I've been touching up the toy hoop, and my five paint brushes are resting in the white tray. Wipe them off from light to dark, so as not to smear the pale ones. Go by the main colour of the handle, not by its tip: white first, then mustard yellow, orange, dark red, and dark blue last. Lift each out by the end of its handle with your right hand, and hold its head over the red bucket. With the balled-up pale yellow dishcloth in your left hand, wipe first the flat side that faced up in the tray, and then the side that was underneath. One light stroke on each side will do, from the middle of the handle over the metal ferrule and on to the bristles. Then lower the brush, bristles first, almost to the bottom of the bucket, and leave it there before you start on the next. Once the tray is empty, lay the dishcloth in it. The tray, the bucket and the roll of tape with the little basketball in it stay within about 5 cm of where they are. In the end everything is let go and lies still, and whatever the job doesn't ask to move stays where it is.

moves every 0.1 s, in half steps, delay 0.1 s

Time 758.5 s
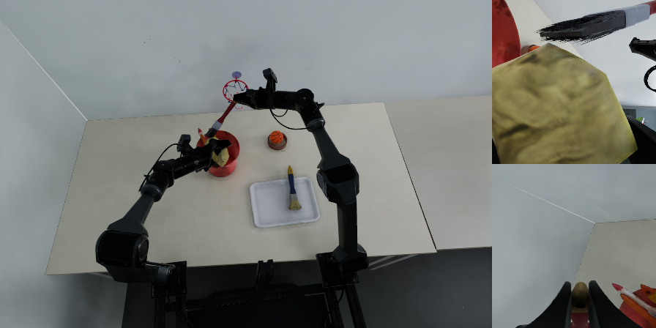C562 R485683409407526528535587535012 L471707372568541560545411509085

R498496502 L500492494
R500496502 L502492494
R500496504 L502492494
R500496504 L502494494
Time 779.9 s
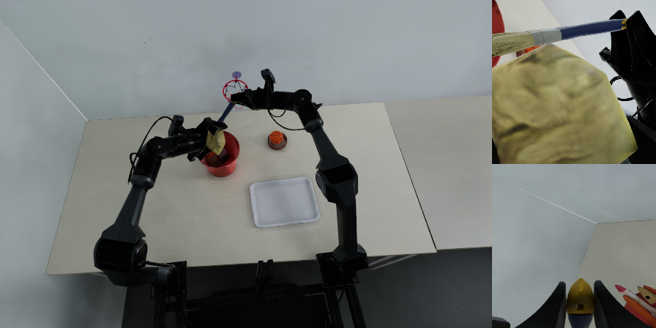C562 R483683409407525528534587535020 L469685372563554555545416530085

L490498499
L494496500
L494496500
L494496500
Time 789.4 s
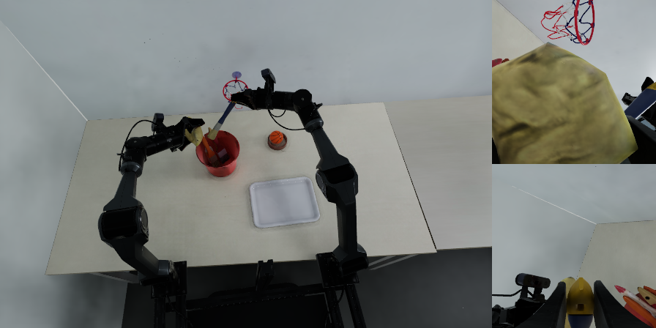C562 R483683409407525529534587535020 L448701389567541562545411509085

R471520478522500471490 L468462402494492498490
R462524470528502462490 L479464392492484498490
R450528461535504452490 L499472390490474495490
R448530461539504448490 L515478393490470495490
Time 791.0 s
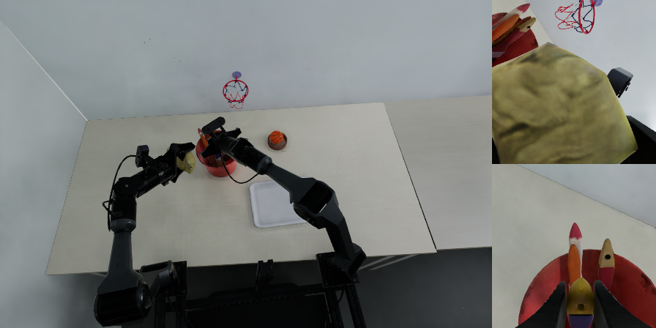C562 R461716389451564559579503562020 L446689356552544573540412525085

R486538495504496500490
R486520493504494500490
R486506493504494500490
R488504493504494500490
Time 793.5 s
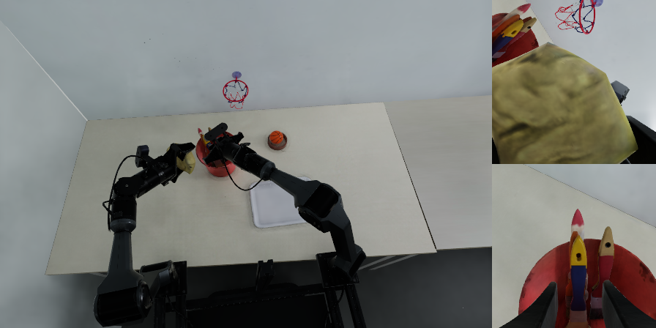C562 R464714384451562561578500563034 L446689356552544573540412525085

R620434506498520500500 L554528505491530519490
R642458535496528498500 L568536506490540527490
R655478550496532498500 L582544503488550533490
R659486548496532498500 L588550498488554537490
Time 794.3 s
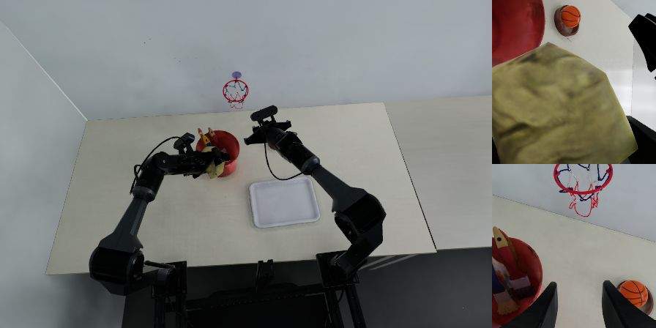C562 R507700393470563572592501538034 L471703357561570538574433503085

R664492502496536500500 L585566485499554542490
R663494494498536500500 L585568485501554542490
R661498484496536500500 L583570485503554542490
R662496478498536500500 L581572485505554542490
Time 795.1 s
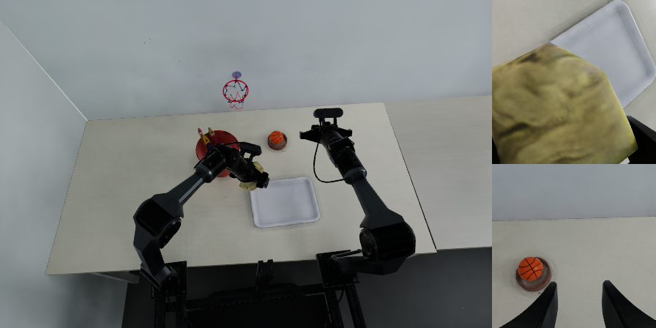C562 R559699389500564577600501499034 L501728352535593508582473449085

R593504458498524502500 L576582471517554541490
R574502465498520500500 L574586469517552541490
R544502477498512500500 L558590474514542535490
R521500485498506502500 L539592480508530529490
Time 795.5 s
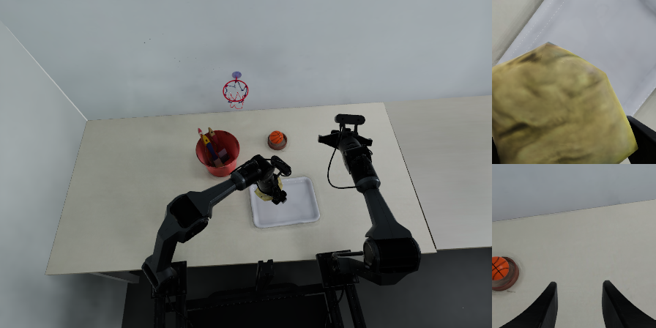C562 R572700384510564576599501487034 L514741347518598507568493427085

R511500491 L516584493503516520490
R509500491 L506576502501506514490
R506500492 L501560508502502506490
R506500492 L503548510
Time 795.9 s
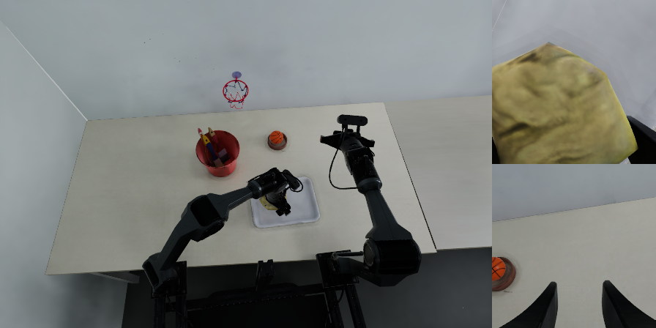C562 R574700383511564576599501485034 L518759343504600505557502418085

R506500494 L503526508
R504500494 L502512506
L500502506
L498498506
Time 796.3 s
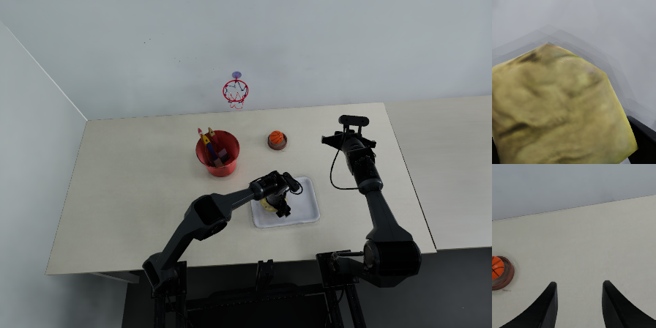C562 R575699382511565575599501485034 L519764344505600506557502418085

L498498506
L498500506
L498500504
hold
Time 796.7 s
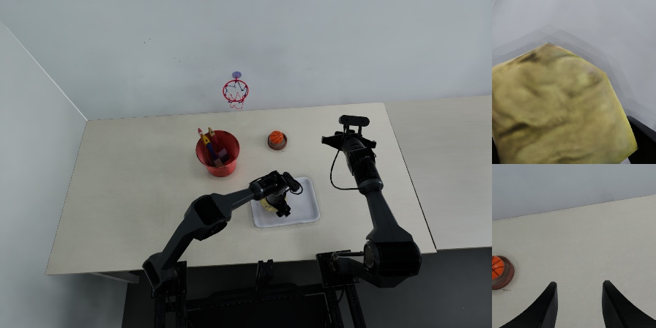C562 R575699382511565575599501484034 L519764344505600507557503418085

hold
L500498500500498500516
L500498500500498500516
L500498500500498500511
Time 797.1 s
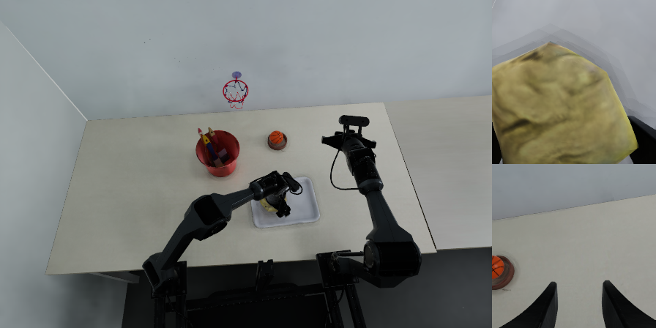C562 R575700382511565575599501484034 L519764344504600507556503418094

hold
hold
hold
L500478498
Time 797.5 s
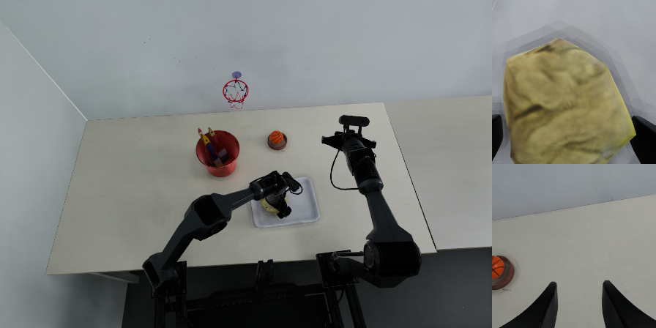C562 R575700382511565575599501484034 L519764344504600507557503418099

L498458498
L489424489
L481396483
L464392468
L451398457500502496500
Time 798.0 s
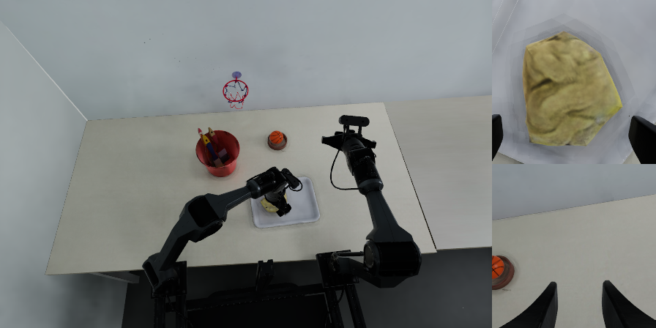C562 R575700382511565575599501484034 L517752343505600508557503418099

L449424457
L454444461500502498500
L472470472
L485488483
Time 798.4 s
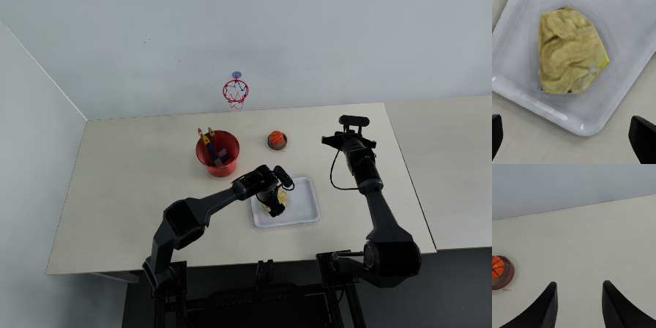C562 R575700382511565575599501484034 L510739338507599509557503418099

L495498490
L497500492
L499498492
L499498492
L498498494
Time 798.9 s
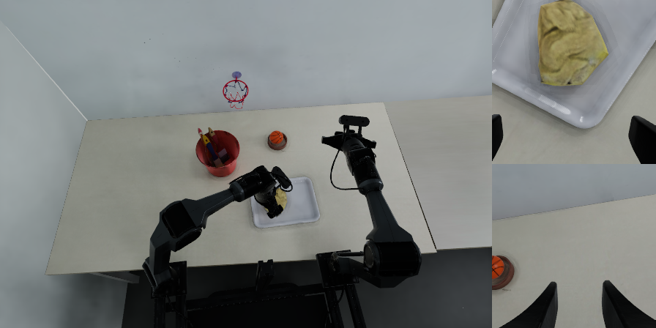C562 R575700382511565575599501484034 L508738337507599509557503418099

L498498496
hold
hold
hold
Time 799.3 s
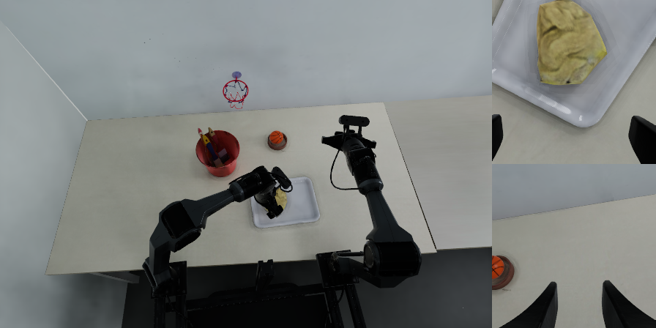C562 R575700382511565575599501484034 L508738337507599509557503418099

hold
hold
hold
hold
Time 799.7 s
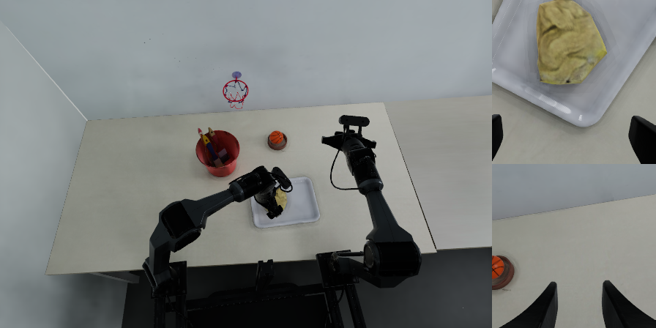C562 R575700382511565575599501484034 L508738337507599509557503418099

hold
hold
hold
hold
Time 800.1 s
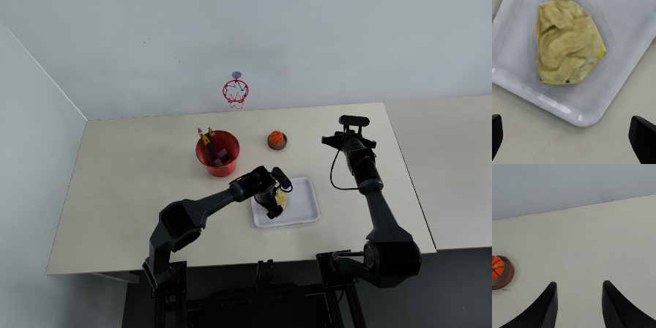C562 R575700382511565575599501484034 L508738337507599509557503418099

hold
hold
hold
hold
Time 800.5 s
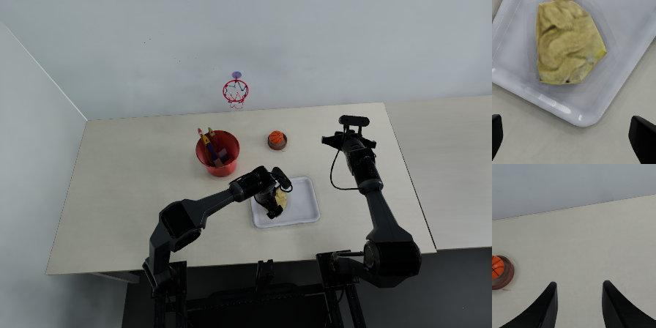C562 R575700382511565575599501484034 L508738337507599509557503418099

done
